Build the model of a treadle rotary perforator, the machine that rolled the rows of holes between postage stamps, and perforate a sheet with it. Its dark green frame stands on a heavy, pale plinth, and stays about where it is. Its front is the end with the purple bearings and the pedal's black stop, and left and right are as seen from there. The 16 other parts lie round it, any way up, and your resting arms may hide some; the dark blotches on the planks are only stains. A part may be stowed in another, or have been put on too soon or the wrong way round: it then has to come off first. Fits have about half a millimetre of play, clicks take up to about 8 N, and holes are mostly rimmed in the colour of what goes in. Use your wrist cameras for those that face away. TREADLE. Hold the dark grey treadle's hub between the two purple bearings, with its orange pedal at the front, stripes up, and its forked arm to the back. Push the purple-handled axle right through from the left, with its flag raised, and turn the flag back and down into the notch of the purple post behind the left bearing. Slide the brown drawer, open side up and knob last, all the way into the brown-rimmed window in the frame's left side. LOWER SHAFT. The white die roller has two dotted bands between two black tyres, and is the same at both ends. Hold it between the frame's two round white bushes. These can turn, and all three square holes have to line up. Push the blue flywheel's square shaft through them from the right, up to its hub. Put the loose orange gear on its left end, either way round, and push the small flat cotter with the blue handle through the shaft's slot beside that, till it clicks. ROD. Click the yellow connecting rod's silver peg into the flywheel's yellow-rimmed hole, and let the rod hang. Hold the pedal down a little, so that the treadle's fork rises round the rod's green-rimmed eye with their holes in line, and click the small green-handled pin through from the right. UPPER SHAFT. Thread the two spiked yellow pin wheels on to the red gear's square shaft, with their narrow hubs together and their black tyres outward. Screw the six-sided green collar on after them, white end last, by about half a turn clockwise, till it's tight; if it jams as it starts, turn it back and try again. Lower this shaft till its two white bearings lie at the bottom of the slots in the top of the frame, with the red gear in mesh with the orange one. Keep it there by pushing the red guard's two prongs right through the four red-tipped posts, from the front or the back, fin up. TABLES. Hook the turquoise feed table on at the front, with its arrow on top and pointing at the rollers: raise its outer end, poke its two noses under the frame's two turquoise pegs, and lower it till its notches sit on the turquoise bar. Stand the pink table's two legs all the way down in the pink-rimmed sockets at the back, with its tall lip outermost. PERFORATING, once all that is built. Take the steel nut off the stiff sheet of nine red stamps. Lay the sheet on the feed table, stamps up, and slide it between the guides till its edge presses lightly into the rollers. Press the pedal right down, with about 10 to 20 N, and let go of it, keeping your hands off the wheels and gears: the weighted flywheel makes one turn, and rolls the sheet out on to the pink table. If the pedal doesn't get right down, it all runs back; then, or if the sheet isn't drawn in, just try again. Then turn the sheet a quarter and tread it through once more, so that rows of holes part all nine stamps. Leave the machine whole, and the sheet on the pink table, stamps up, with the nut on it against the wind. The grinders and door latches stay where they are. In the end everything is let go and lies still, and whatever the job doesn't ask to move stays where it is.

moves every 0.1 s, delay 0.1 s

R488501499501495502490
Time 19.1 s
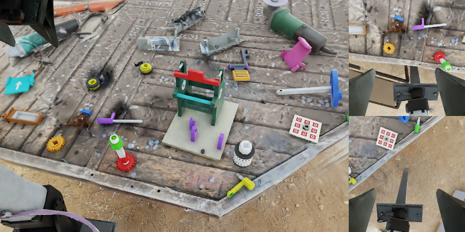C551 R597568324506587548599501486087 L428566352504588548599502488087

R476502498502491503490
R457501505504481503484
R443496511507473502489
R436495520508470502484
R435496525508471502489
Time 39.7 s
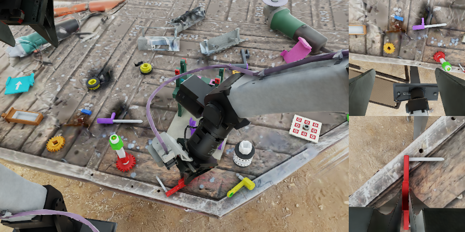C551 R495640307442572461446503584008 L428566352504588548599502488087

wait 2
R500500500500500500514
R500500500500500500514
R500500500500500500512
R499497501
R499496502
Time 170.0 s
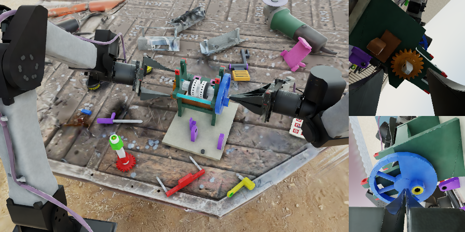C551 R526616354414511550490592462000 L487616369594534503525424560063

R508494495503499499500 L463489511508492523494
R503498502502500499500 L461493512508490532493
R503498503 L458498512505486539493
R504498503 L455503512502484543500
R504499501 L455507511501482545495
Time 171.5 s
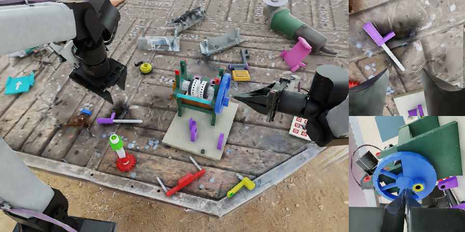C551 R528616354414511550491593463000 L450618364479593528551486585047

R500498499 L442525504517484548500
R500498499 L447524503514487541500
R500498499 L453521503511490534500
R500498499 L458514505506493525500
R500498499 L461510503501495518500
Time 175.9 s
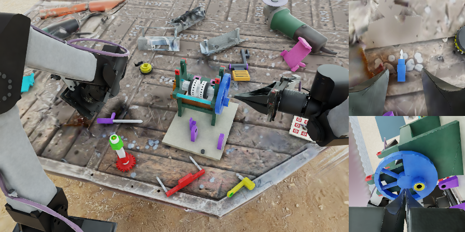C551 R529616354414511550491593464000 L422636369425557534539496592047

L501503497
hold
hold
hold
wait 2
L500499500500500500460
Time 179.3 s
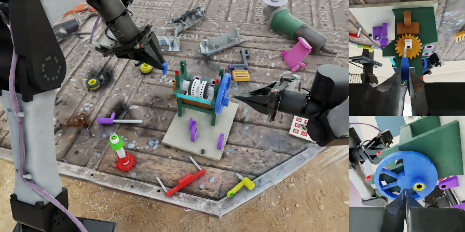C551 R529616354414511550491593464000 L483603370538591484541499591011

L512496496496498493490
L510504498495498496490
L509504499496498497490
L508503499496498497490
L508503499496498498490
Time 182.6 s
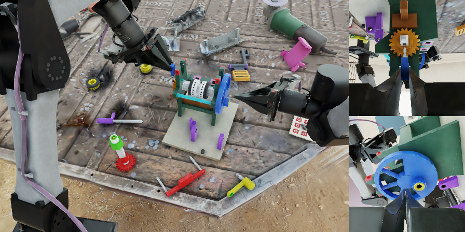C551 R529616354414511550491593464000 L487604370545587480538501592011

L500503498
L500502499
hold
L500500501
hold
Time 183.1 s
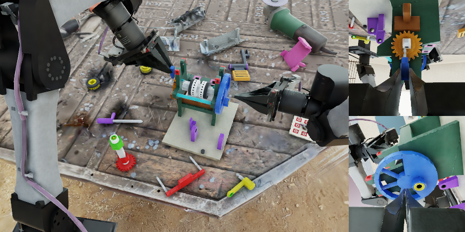C551 R529616354414511550491593464000 L487606369544587479538503592011

L501500501
L501501500
hold
L500501500
hold
L500500500
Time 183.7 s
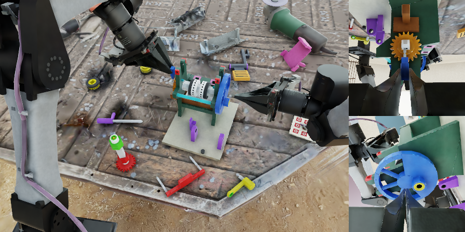C551 R529616354414511550491593464000 L487606369545587479538502592011

L500501500
hold
hold
L500501499
hold
hold
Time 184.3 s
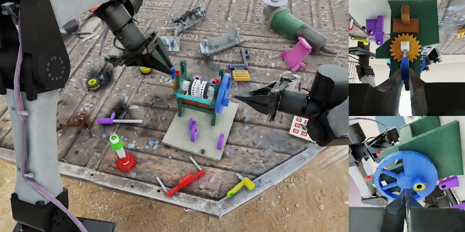C551 R529616354414511550491593464000 L487607369545587479538502592011

hold
hold
hold
hold
hold
hold
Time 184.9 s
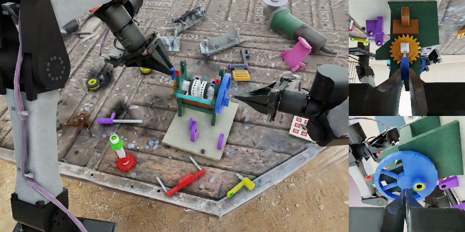C551 R529616354414511550491593464000 L488607369545587479538502592011

hold
L500499500
L499500500
L499502500
L499503500500500501490
L498504499
L497505500
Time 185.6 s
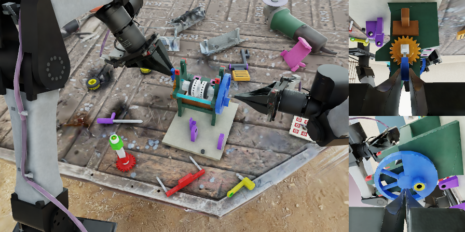C551 R529616354414511550491593464000 L488608369545587479538502592011

L497507499499500502490
L497507499499501503490
L497508500499501503490
L496510500499500504490
L495512500499500504490
L494514500499501505490
L493516499498501506490
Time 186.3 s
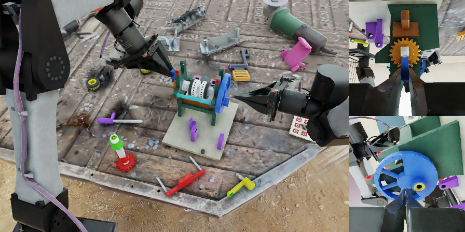C551 R529616354414511550491593464000 L487609369545587480538502592011

L492518500498501507490
L491520500498501508490
L490523499498501508490
L491521499498501508490
L490523499497501509490
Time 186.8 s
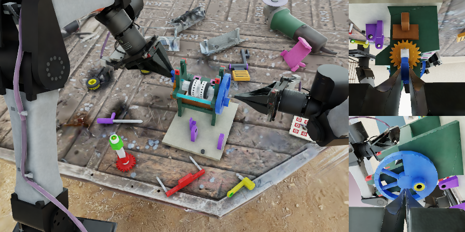C551 R529616354414511550491593464000 L487609369545587480538502592011

L488526499497501510490
L488526499497501510490
L487528499497501511490
L486531499497501512490
L486531499497501512490
L484534498496501513490
L483536498496501514490
L482537498496501515490
L482538498496501515490
L482538498496501515490
L482538498496501515490
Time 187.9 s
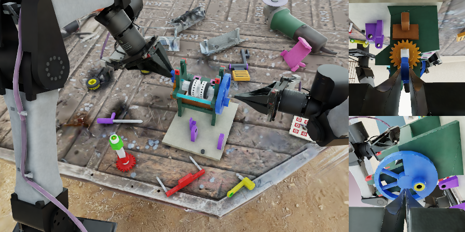C551 R529616354414511550491593464000 L487610369545587479538502592011

L482538498496501515490
L482538498496501516490
L482538498496501516490
L482538498496501516490
L482538498496502516490
L482538498496502515490
L482538499496502515490
L494504502502501505490
L506470505508500494490
L503486503504500497514
L499503500500500501512
L497494504500499499510
L494484508501498498500
L489476510503500499500
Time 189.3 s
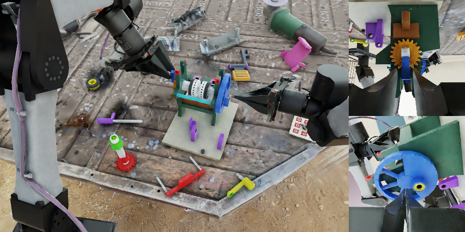C551 R529616354414511550491593464000 L487609369546586479538503593022

L483472514507502500500
L480475510510510500500
L481479505513516501500
L487488498517527501508
L491497492519535501508
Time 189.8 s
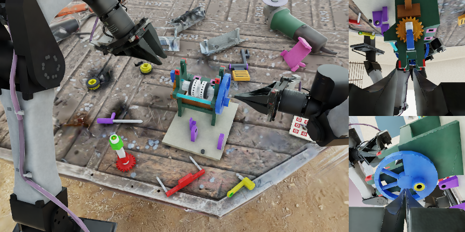C551 R529616354414511550491593464000 L483596369546587481546495589024

L491504491522540501508
L490507493524543501500
L489511488522545501505
L487512485520546502500
L485509482519547502506
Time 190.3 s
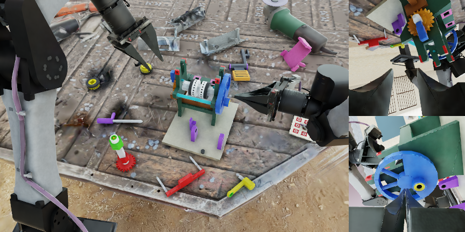C551 R529616354414511550491593464000 L480596364539591483580476555035

L484505481519547501500
L483499480520548500506
L482495479520548500500
L483494480520549499506
L483496482520549499500
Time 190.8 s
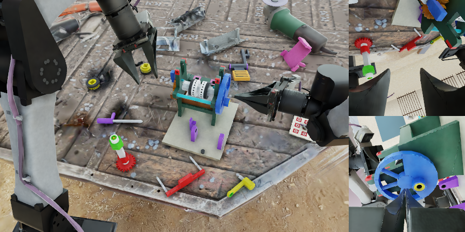C551 R529616354414511550491593464000 L477597355530594481595469498044

L483498484519549499505
L483499485518549500500
L485499487518549499506
L485500488518549499500
L485500489517549499500
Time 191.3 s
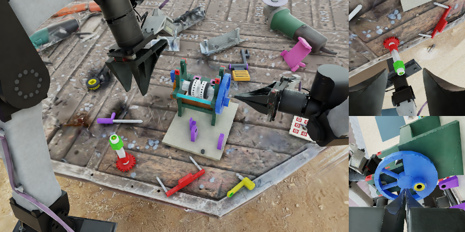C551 R529616354414511550491593464000 L473597345522596483575472440052

L485499489516549500500
L486500490516550500500
L486500490515550500500
L486500490514550500500
L487501491514550501500
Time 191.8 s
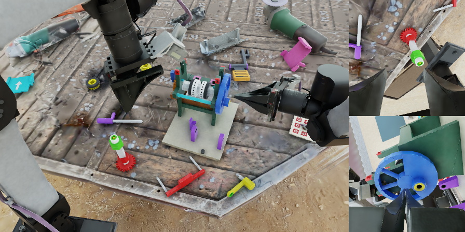C551 R529616354414511550491593464000 L469598336516598486526483405053

L488502491513550501500
L489502491512550501500
L489502492512549502500
L490503492512550502500
L490504491511550503500
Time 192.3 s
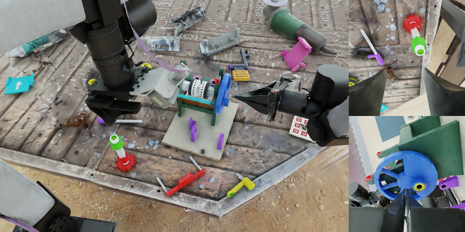C551 R529616354414511550491593464000 L464599329511599490472494404053

L490505491510550503500
L491509493509547503500
L493512494508545504500
L496515497507535504500
L498516500505526503500
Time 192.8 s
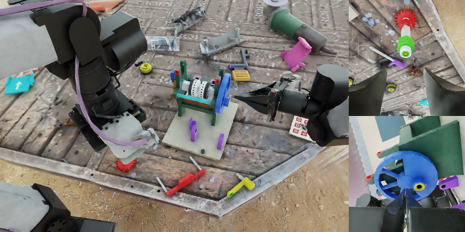C551 R529616354414511550491593464000 L459604321505600496420501440053

L499512503504516503500
L499508504502509502500
L500503504502505501500
L500500504502503501500
L500499504502502501500
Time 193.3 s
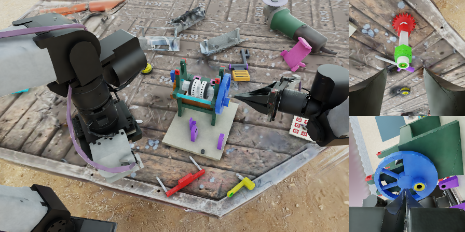C551 R529616354414511550491593464000 L458609320503600497411501454053

L500499504502502501500
L500499504502502501500
L500499504
L500499504
L500499503
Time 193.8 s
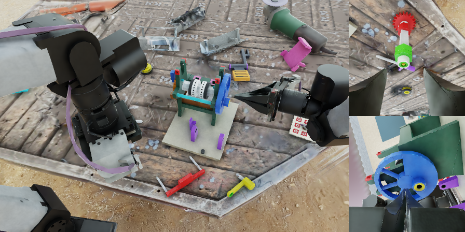C551 R529616354414511550491593464000 L458609321503600498411501455053

L500499502
hold
hold
hold
L501502501
L502505501
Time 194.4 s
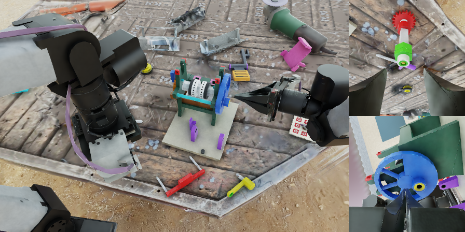C551 R529616354414511550491593464000 L458609321502600499410501456053

L501512500
L500519498500500501500
L498522496
L498520495
L498515496
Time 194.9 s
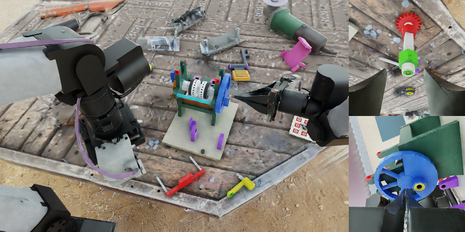C551 R529616354414511550491593464000 L459614322503600501410503456053

L498510496
L498506497
L498505497
L498504497
L498504497
L498504497
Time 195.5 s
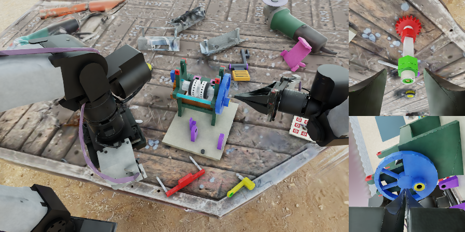C551 R529616354414511550491593464000 L459616322503600501410503457053

L498504497
L499503498
hold
hold
hold
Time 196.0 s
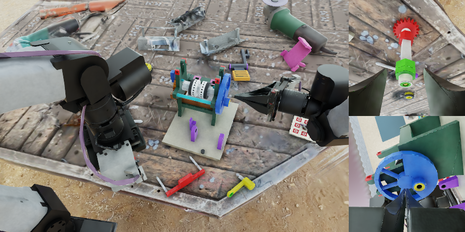C551 R529616354414511550491593464000 L459617321502600500410502456053

L500500500500500500460
L500500500500500500460
L500500500500500500464
L500500500500500500475
L500500500500500500475
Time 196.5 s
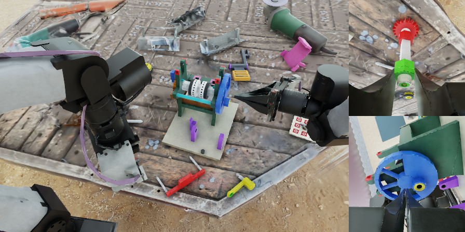C551 R529616354414511550491593464000 L459617321502600500410502456025

L500500500500500500475
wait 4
L501505496497500500490
L503510492493500501490
L501507494495482501490
L500503497498464500490
L500501497499449499490
L499503497498441500490
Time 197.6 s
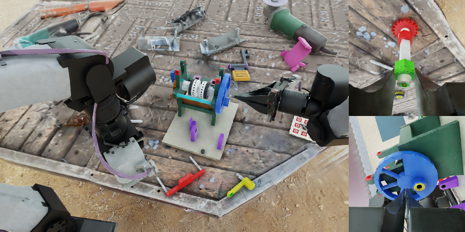C551 R529616354414511550491593464000 L459617321501600501420502440026

L499503497497438500490
L498503497497436500490
L499503496498435499490
L499502497498434499490
L499502497497434499490
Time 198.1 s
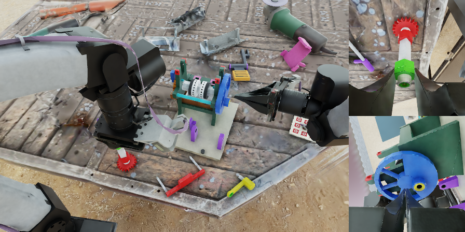C551 R529616354414511550491593464000 L460617322500600503480503402026

L499502497497434499490
L499502497497433499490
L500502497498434500490
L501502497498434500490
L502501498498434499490
